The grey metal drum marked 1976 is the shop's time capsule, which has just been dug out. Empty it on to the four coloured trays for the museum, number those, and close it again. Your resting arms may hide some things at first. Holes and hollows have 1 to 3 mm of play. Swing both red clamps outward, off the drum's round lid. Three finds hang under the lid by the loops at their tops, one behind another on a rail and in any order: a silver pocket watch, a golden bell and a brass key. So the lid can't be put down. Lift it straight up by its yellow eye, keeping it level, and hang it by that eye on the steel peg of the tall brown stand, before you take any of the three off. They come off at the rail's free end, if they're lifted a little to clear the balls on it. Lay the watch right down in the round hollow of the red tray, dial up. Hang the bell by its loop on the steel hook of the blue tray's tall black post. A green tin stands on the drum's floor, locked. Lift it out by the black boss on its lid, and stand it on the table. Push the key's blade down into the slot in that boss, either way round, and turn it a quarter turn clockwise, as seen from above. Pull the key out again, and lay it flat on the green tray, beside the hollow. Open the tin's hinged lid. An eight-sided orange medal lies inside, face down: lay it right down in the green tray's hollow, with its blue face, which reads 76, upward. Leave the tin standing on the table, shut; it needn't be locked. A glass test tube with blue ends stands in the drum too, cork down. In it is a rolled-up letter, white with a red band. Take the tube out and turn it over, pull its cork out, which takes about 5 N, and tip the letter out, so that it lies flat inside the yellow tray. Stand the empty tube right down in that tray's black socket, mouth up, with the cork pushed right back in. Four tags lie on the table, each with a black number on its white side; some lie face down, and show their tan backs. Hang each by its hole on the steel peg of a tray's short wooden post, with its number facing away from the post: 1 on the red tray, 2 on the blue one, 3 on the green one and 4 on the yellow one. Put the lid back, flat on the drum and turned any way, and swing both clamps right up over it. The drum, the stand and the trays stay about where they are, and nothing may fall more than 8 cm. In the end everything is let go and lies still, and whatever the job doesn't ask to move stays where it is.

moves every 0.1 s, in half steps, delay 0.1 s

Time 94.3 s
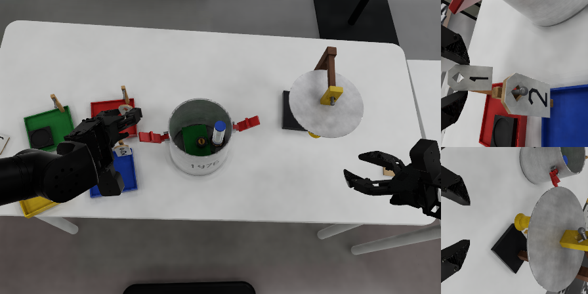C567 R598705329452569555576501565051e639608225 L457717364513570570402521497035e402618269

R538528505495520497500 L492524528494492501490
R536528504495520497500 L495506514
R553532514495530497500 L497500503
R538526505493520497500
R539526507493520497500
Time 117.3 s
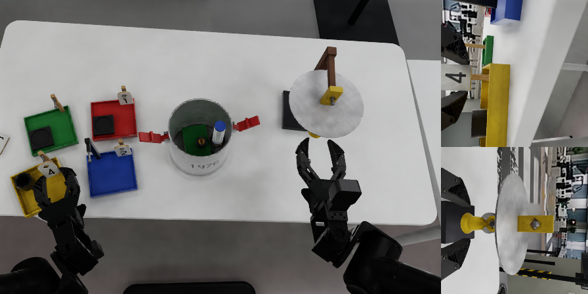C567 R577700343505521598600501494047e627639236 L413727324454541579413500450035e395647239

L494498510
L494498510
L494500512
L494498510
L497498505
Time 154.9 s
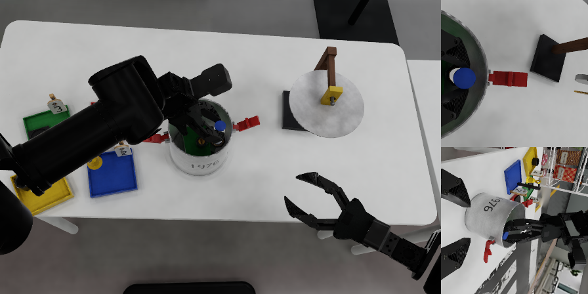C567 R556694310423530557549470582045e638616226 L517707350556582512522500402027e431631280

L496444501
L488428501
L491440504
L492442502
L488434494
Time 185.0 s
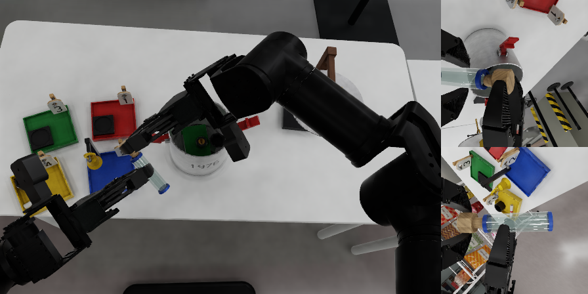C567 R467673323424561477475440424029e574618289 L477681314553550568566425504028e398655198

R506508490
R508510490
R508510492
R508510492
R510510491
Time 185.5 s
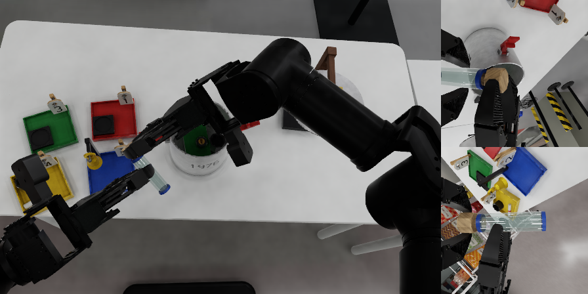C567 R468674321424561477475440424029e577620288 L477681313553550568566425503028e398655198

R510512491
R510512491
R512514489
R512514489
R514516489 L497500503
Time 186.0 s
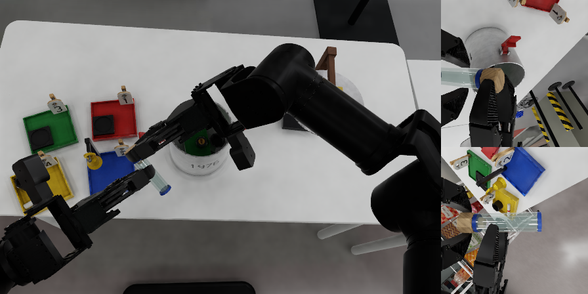C567 R469675320423560478476441423029e579621287 L478681313554550568566425503028e398655198

R515518486 L495500505
R515520486 L493500506
R512518489 L492498508
R510518489 L490498509
R510518489 L490498509
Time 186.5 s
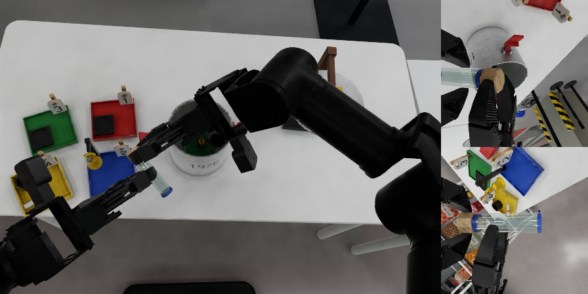C567 R470675319423560478476441423029e581621287 L479682312555550567566425503028e398655198

R510516489e506496501 L490498509
R510516491e506494501 L490496511
R510516491 L490496511
R510516491 L490496511
R510516491 L490496511
R510516491 L490496511
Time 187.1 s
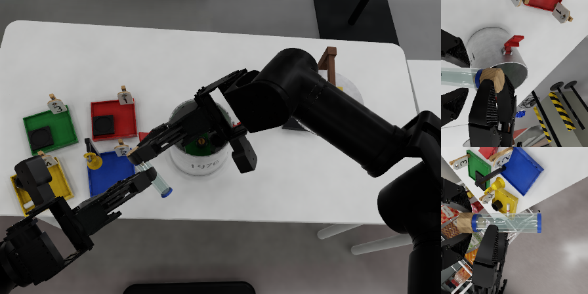C567 R470675319423560478476441423029e581620287 L479682312555551567566425503028e398655198

R503510497 L490496511
R497504503 L490496511
R499504502499498496518 L492496508
R502506500500498498518 L493496506
R505506497500500498516 L497498503
R502500500500500500508 L507502494
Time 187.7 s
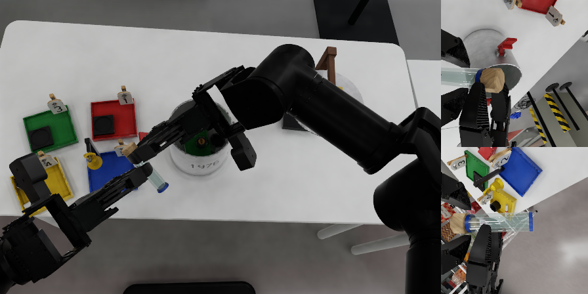C567 R470676320424561477475441424040e580619288 L476681314552550569566425504028e398655198

R517486502 L507502494
R533474509 L505502495
R536470514 L475510498504498507490
R529472510 L444518499510492516490
R526476506 L434520499511490520490
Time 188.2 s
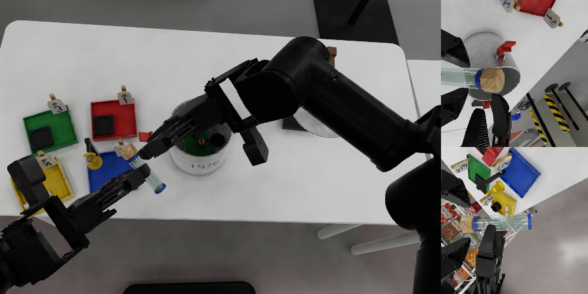C567 R476672321424561477475440424045e584617287 L473682314550550571569428503028e397654196

R524488507494510501500 L436518498510492518490
R524500505488520503500 L432518499511492520490
R525510502486522503500 L434520499510490518490
R524512498484520504500 L436518498510492518490
R523510501484522504500 L432520499511492520490
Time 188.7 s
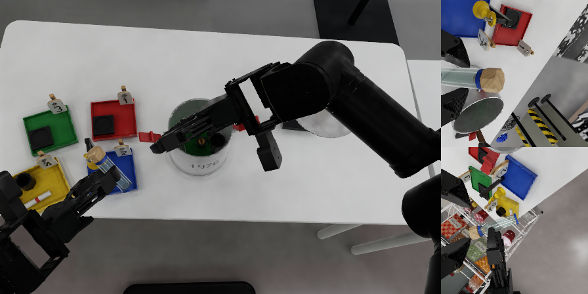C567 R482670323420558483467434432045e591619284 L456687314535550579581441502028e396649187

R523510503486522503500 L434518499510490518490
R523510503487522505500 L434520497510490518490
R523510501487522505500 L430522500511490520490
R523512501486520503500 L434522499510490518490
R523510501486520503500 L434522499510490518490
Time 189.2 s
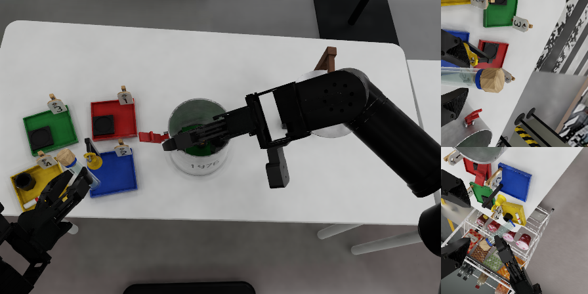C567 R488672324416554492457425449045e600625278 L439692315519546587590457503028e398646179

R523510503486524503500 L430522498510490518490
R523510501486522503500 L434522499510492518490
R522510499484520504500 L434522499510490518490
R525510500484522504500 L432524497511490520490
R525512500486522503500 L437524496508492519490
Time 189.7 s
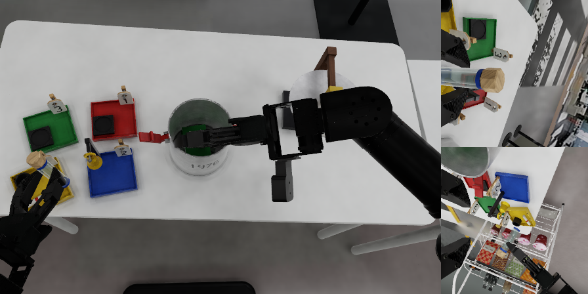C567 R494674325414551502451419469045e608629271 L421696315504538592596474507028e402646175

R525512500487520505500 L436524497508492519490
R525510500488522509500 L434522499511490520490
R525512500487520507500 L436524498510490518490
R522512497485518508500 L443526501510492516490
R521508501488520509500 L445526503509492514490
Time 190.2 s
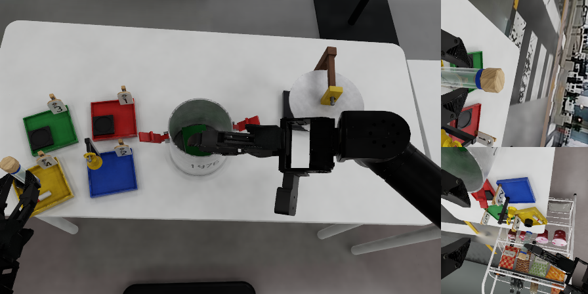C567 R501676326412546513452413488045e616631262 L405702315490528595599490513028e405649174

R520510499490516509500 L455524502507494511490
R516508496491512506500 L466518502506496509490
R515506501493512506493 L481518505503498505490
R512506499493510506493 L493524506
R510506498493510506494 L499520506
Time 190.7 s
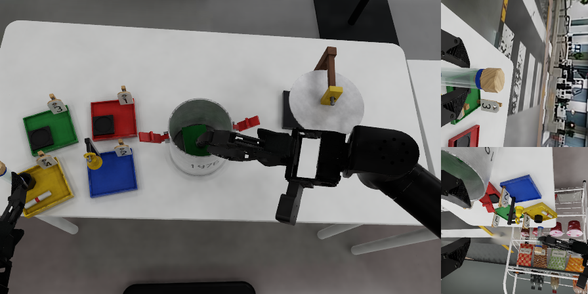C567 R505678327412542521457410501042e620632256 L396708316484523596599497517028e409654176

R508504500495508503500 L499514506
R508504498495506503500 L499512506
R508502500495506503500e505510485 L499512504
R510504500495508503500e505510485 L499514504
R508504498495506503500 L499512504e514514507
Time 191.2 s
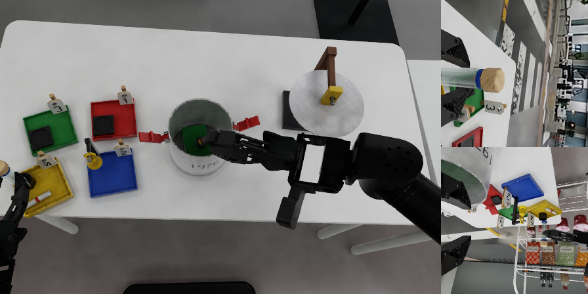C567 R507679327412540525460409508038e622633253 L395712317484523596599497517028e410657179

R503502497 L501504504e511510504
hold
L496496501
hold
hold
hold
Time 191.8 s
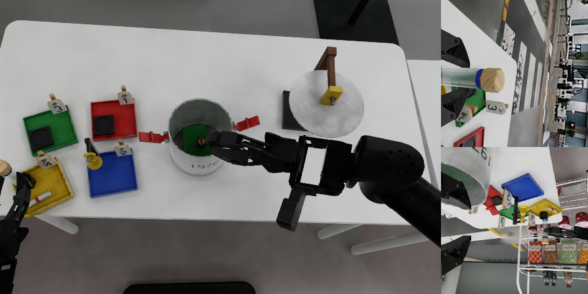C567 R508679327412540526461408510038e622634252 L395713317484523596599497517028e412658179

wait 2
L499504502502500501490
L499510504
L501516506
L502514508
L502510508
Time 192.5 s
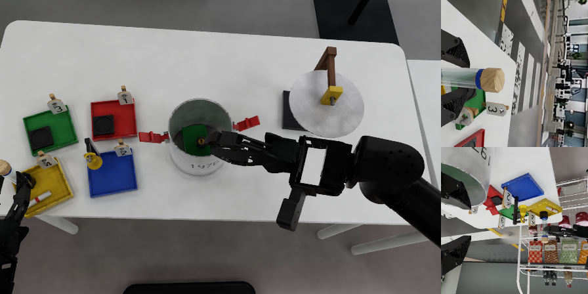C567 R508679327412540526462408510038e622634252 L395714318484522596599498517028e412659181

L503512503
L504514501
L504514499
L503518497
L503522495
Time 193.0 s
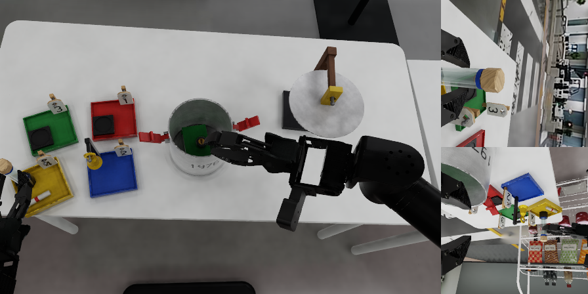C567 R508679327412540526462408510038e622634252 L394716319484521596599498517028e413661183

L504514499
L504514499
L504516499
L504514499
L504512499
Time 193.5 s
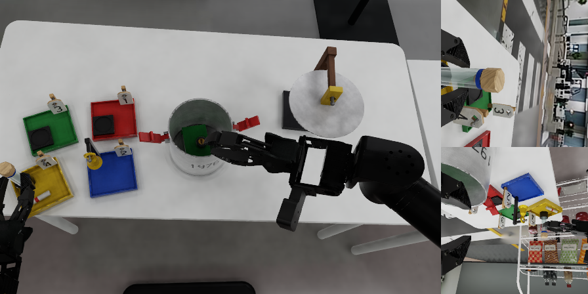C567 R508679327412540526462408510038e622634252 L394720319484521596599498517028e415662184

L504514501
L504510501
L504504501
hold
hold
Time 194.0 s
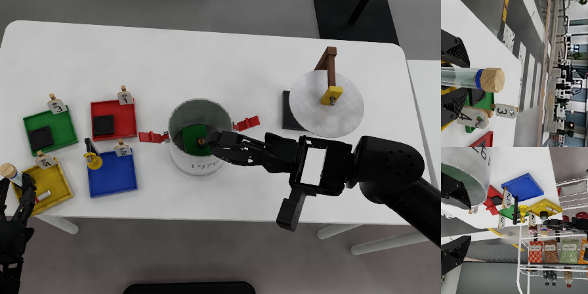C567 R508679327412540526462408511038e623634251 L395722319484522596599498517028e415663184

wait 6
R515506505494514508495 L500500498500500502517
R532510507485526514495 L500500498500500502517
R539518499481530515491 L498502499500498500514
R535514500481530515493 L497502497500498500507
R533516499481528515492 L503496477
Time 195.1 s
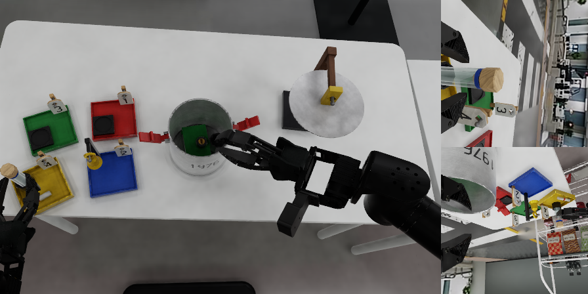C567 R515681329415535539474407526032e626633245 L395722319484521596599498517042e416663184

R535514500481528515495 L506492455
R537516502481528517500 L506490445
R535514502483528516500 L506488445
R533514501485526516500 L526476478493510506500
R529510499488524517500 L545464506486520509500
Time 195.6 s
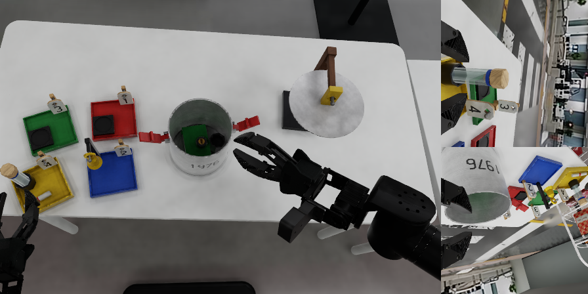C567 R524684330423531555497411546027e630631237 L398720309485523596599499516043e415658177

R523510501491518512500 L544456521490518511500
R523510501491516512500 L547460518490518511500
R528510504491520516500 L554460518486522511500
R525512502493518514500 L543458519490518509500
R525512500493518516500 L546460520490518509500
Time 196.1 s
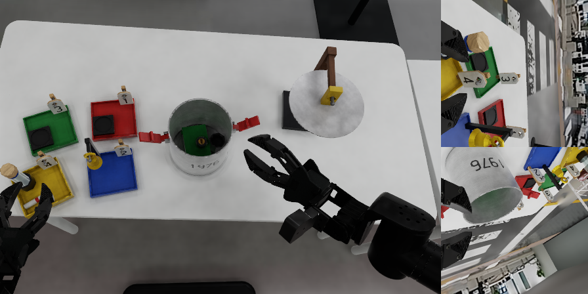C567 R531686331430526566519417552027e632630234 L410711313499533594600509498043e403649176

R529510501492520518500 L554464520486522511500
R527512500493516514500 L548462520490518511500
R528510504495518515500 L550470519490518511500
R530510505494520520500 L559476523488522511500
R523512503493516516500 L551472527492518510500
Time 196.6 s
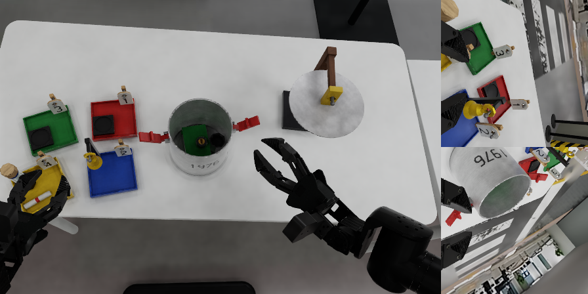C567 R539688332439520577540424552027e632631231 L423704317512545588596516479043e393642183

R525512502493516516500 L555478524490518509500
R528510504494520520500 L563482524486522509500
R523510503493518516500 L555478526492520510500
R523510503493516516500 L555478526492518510500
R528508504494520520500e494518485 L563484524486520511500
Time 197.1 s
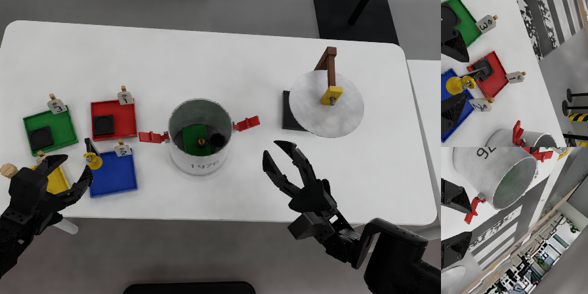C567 R546691333449516585559435548027e631633229 L437700323522556580590520461043e386640199

R525510502496518517500e494518485 L556476528490520511500
R525510502494518518500 L556476528492520510500
R530510505494520520500 L564480526488522511500
R523508503495516515500 L557480526490518509500
R525510502496516517500 L556478530492518508500
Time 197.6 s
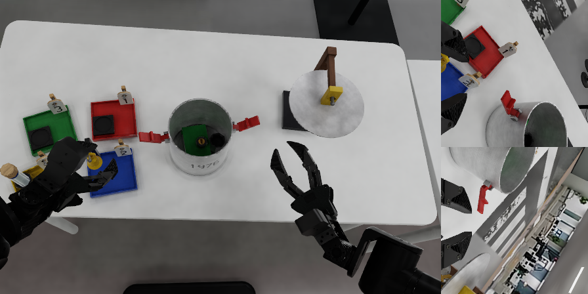C567 R553693334462513591576449539027e630637227 L452697328530568567579522443043e387643219

R530508505499520521500 L562482529488522509500
R528512504498518517500 L556480528490518509500
R528512504500516518500 L554480529490518511500
R532510505503518522500 L560482527488522511500
R530514503502518518500 L553480527490518509500
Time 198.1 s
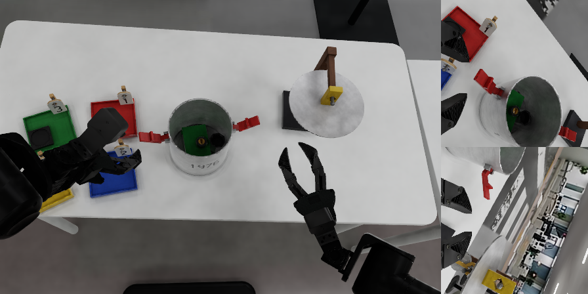C567 R560695335475509596589464527027e628641225 L467694333535578553565520427043e396645242

R530512503502518518500 L551484527490516511500
R532510505503518522500 L558486528488520511500e539444596
R530512503502516518500 L553486525490518511500e531438581
R531512503502518518500 L546492530491518512500
R534512504503520522500 L559500525484522512500
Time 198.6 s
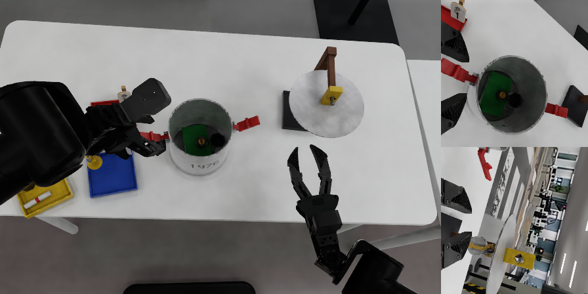C567 R568698336489504599597480512027e623648223 L482690339536585538550517415043e406635264

R528512504503516520500 L549500526488518511500
R529512512502516518500e473532488 L545506526490516511500
R531510517504518518500 L549514526488518511500
R529508518504516518500 L549514524490516511500e564444547
R519504510502508510500 L521508518496508507500e535462527
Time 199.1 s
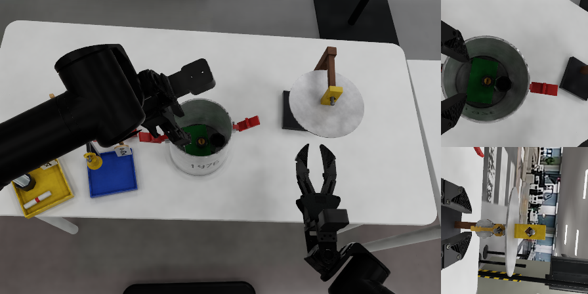C567 R575701339504500600600497496027e617656221 L497692344534592521533509406043e420623279

R507500521 L510506516497506507500
R503498530 L520508514495508505500
R503496532 L527506510495510505500
R504496528 L515506513495506505500
R501496522 L513506511497504505500
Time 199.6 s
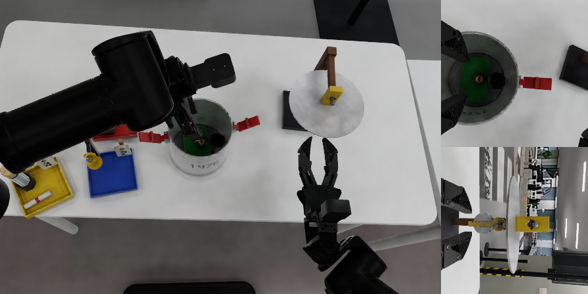C567 R577701344506500600600500494027e614658222 L503694346530594513525506403043e430616284

R501496520 L511504510499504502500
R500498518 L512504506499504502500
R502498518 L510504508499504502500
R502498518 L514502507497504503500
R501498514 L506502507
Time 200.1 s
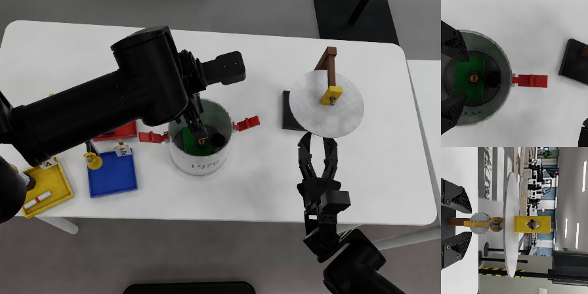C567 R577701348506500600600500494027e613659224 L506695348529595510521504402043e436614286

R499496506 L503500505
R500498502
hold
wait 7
L497528497497500505500
L494556493496500507500
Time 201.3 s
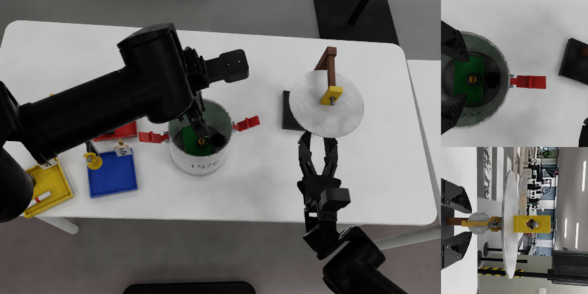C567 R577701349506500600600500494027e613659225 L507696349527596509520504402043e439614286

L494574491496500507500
L492578494497498505500
L495554497
L495554497
L500558500
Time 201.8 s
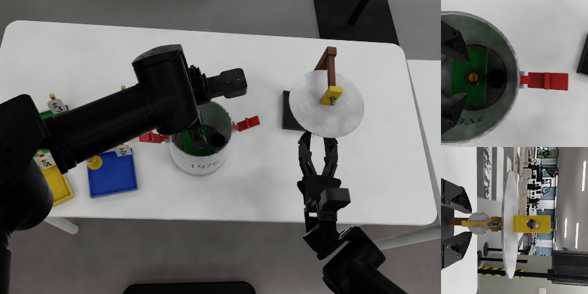C567 R577701349506500600600500494027e613659225 L506711348524597507520502402043e444620286

L499558494
L497546497
L498538499
L498534499
L498528499
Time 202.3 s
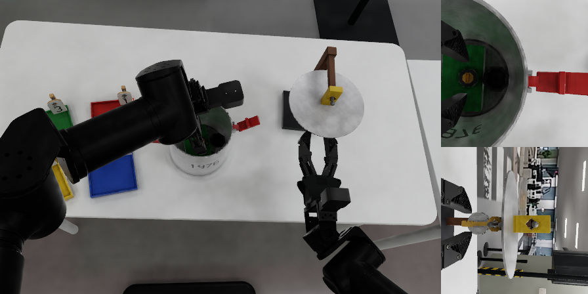C567 R577701349506500600600500494027e613659225 L506722348524597507521502402043e447626284

L498518499
L498514500
L500516500
L500518498
L500518498
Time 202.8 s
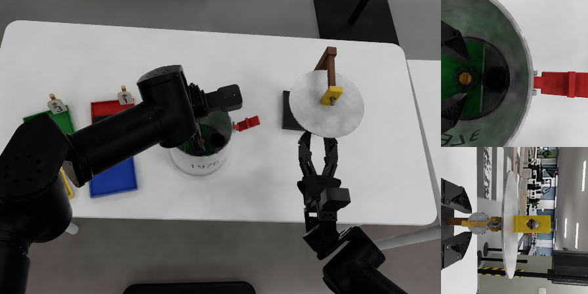C567 R577701349506500600600500494027e613659225 L506726348524597507521502402043e448628283

L500518498
L498512499500500500460
L498506499500500500460
L498502500500500500465
L498502500498500500473
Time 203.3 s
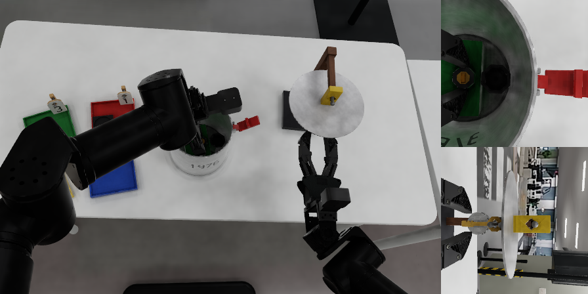C567 R577701349506500600600500494027e613659225 L506729348524597507520502402028e449629283

L498502500500500500472
L498502500500500502472
hold
hold
hold
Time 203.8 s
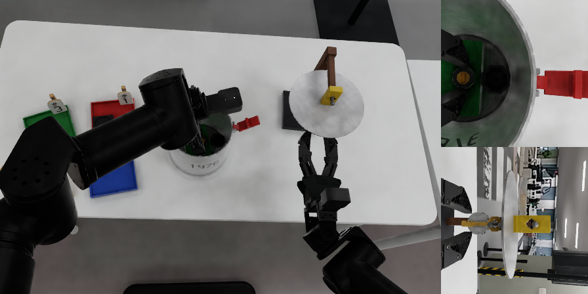C567 R577701349506500600600500494027e612659225 L506729348523597507520502402028e450629283

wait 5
R502498516 L498490499
R503496532 L498478499
R505494538 L500460502
R507496537 L505444505
R503498522498502500473 L510434506
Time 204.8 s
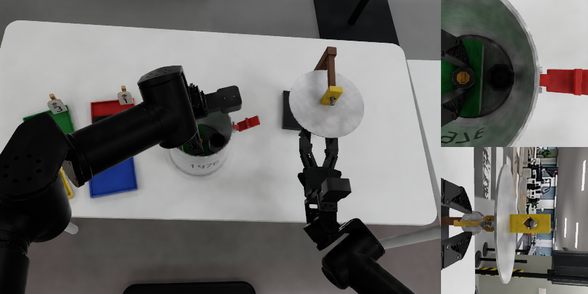C567 R578700355506500600600500494027e611660228 L505725347522597506521501402028e448627284

R502498508500502500473 L508432506
R498500500500500500481 L508432506
R498500500500498500494 L505432505
R498500500500498500494 L507432504
R500500500500500500494 L508432506
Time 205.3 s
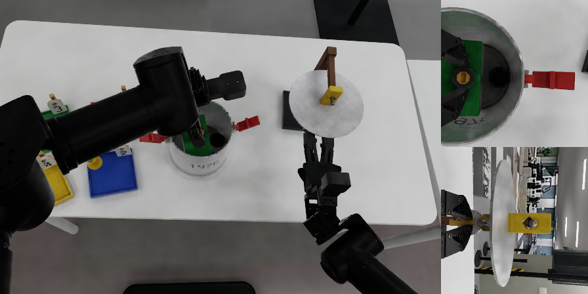C567 R578700357507500600600500493006e610660229 L505710347522597506521501402028e443619286

L508432506
L505432505
L505456505
L506460507
L505458503
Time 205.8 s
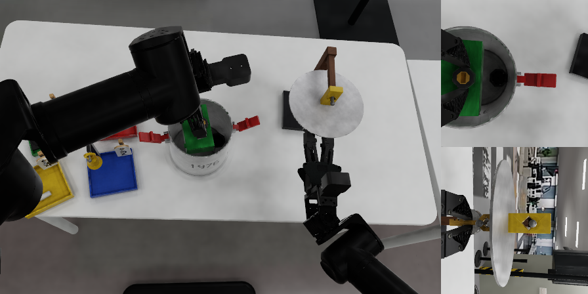C567 R578700357507500600600500493006e610660229 L505698347522597506520501402028e442613287

L505454505
L505470505
L505474503
L504474501
L505472503
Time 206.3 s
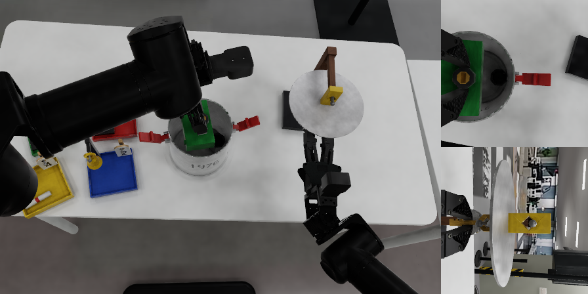C567 R578700357507500600600500493006e610660229 L505691347522597506520501402028e441609287

L505474505
L503474503
L503476503
L505476503
L505482503
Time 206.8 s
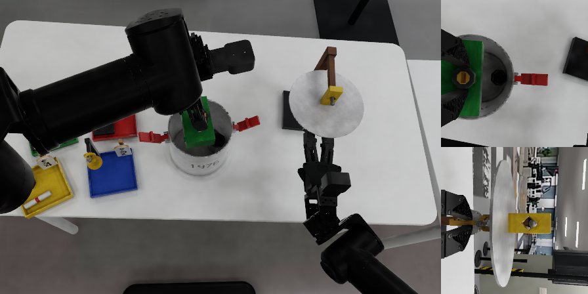C567 R578700357507500600600500493006e610660229 L505687347522597506520501402028e441607287

L505486503
L505490503
L505490503
L503494503
L502496501
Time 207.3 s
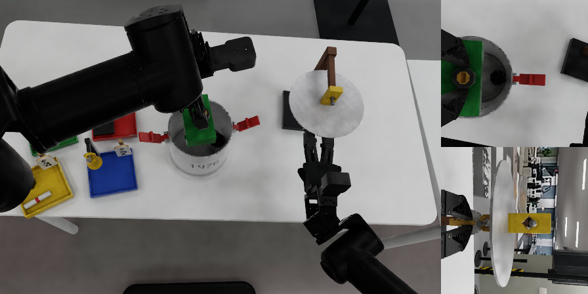C567 R578700357507500600600500493006e610660229 L505686348523597506520502402028e440606287

hold
hold
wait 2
R500498500 L477492483500514498490
R500496500 L454482463500528498490
R500496500 L452486470500522500490
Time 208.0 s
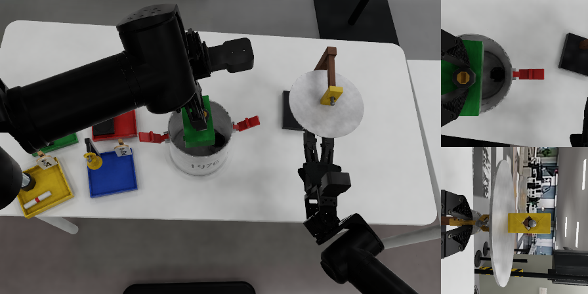C567 R578700357507500600600500493007e610660229 L503684345525597504513501401028e436605287

R500496500 L459490466500524500490
R500496500 L457488455498532500490
R500496498 L459492466499522502490
R499498488 L466502461500524500490
R499502478 L466510444500534498490
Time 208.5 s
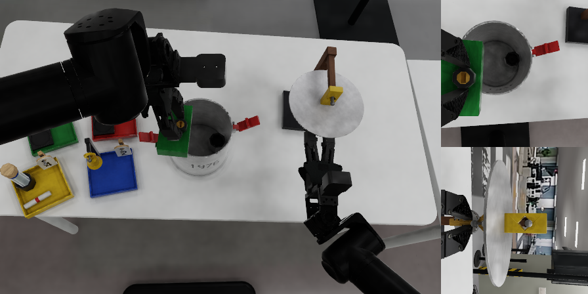C567 R578698357507500600600500493007e611659229 L493680337526597498491501400028e420600282

R497504480 L472512457498522500490
R495502481 L477516456498522500490
R495500477 L477518444498532499490
R495502481 L477518454496522501490
R495504481 L479518454498522500490
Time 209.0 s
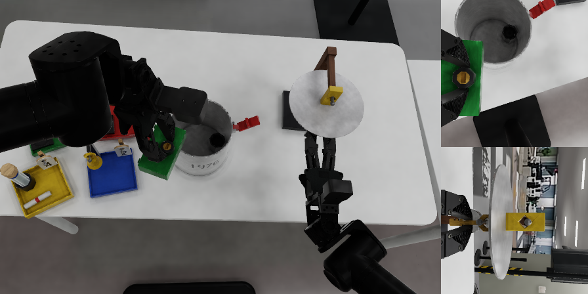C567 R578698352507500600600500493007e613658226 L487683325525596491467500406028e409600277

R496502474 L474520442500532498490
R495504479 L477518452496522499490
R495502479 L481520453496522499490
R496500474 L477526444500532498490
R495504468 L481544445496538499490
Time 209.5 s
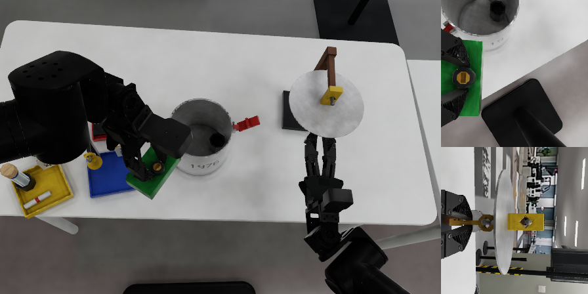C567 R578698347507499600600500493007e615658224 L482687314524596485445501416028e403601272

R494504466 L494552458496538499490
R492510448 L506558480496532499490
R490516432 L511562493496530501490e532544521
R490520439 L510552500496522501490e529538518
R495512468 L516554498495524497490
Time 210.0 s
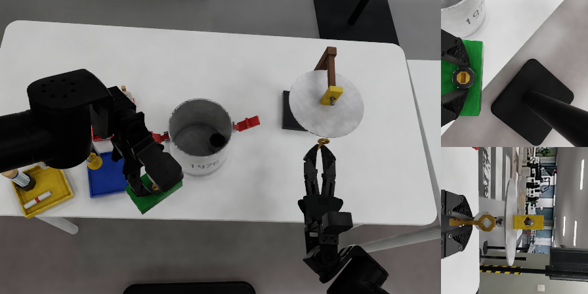C567 R577700336507499600600500493007e617656219 L482699308518596477422499438028e406607274

R498502490 L519564504498532499490
L510550500496520501490
L510550500496520499490
L513562503498528499490
L512552497498520499490
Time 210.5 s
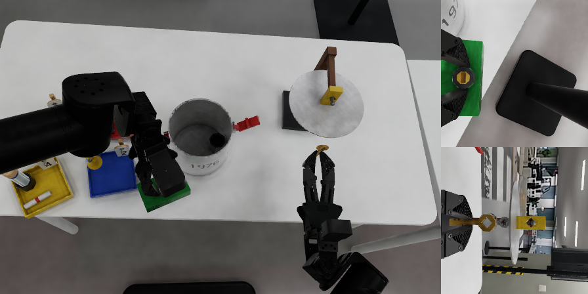C567 R576701333507500600600500493007e617656218 L486712309513595472409500459028e416615279

L503546497498508500490
L500546500
L501546494498502500490
L501538494
L501530494
